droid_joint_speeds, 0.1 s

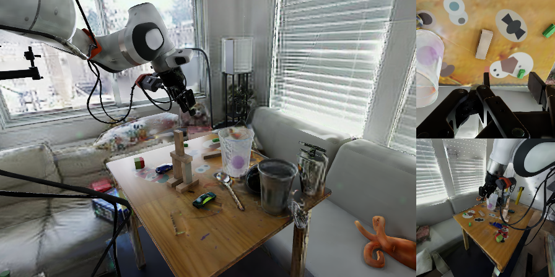R joints -11 -1 30 -108 -13 127 35, 620 170 192, 37 -5 -93, 17 99 1, 50. Camera 127 -451 416, 63 67 -39, 72 -70 -4

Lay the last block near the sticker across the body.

[0.04, 0.26, -0.04, 0.23, -0.05, -0.15, 0.10, 0.44]
